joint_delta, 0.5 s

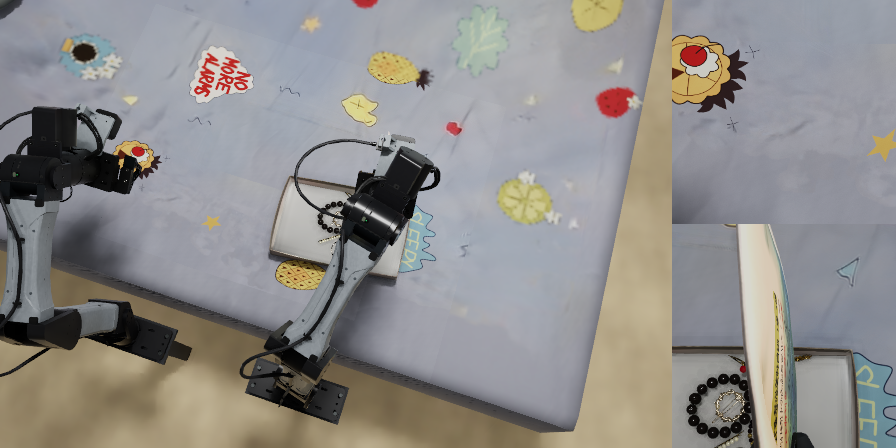R joints -14 99 123 -80 -15 -17, 388 -253 347, 58 12 -80, 14 -99 -4, 7. L joints 13 77 99 -84 6 10, 278 243 316, 47 0 -88, 1 -100 1, 98. Camera -4 -291 1366, 27 9 -96, 31 -95 0

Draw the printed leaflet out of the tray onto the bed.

R534452445498479469493 L580497498499501502501
